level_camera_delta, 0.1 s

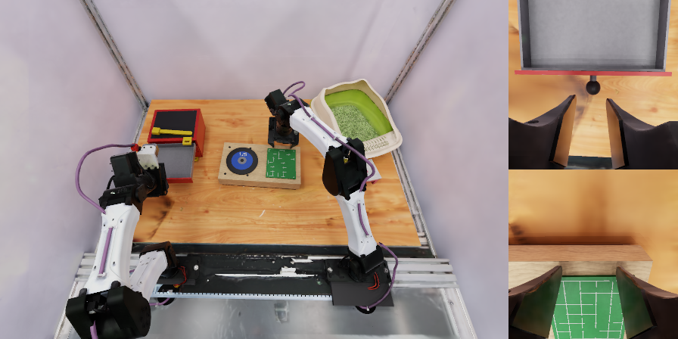R 98 777 569, 5 92 38, 100 -2 -8, 60. L -327 717 363, -2 73 68, 100 0 3, 35. Camera 854, -1 86 50, 100 2 0

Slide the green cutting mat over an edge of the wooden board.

R497509481500500501499 L502498502500501498501
